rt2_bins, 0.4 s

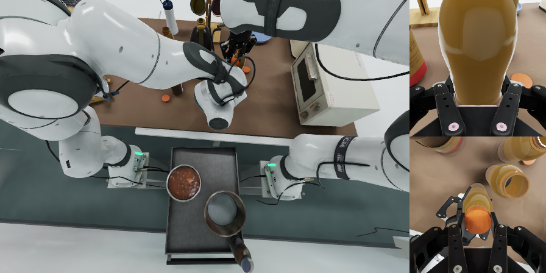R 388 -96 216, 1 0 -100, 36 -93 1, 42. L 392 -99 84, 89 -16 -42, -18 -98 0, 60. Camera -119 -9 702, 32 2 -95, 7 -100 0

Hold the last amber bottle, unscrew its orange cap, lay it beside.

0 128 128 132 128 128 128 250 128 128 128 128 128 128 197
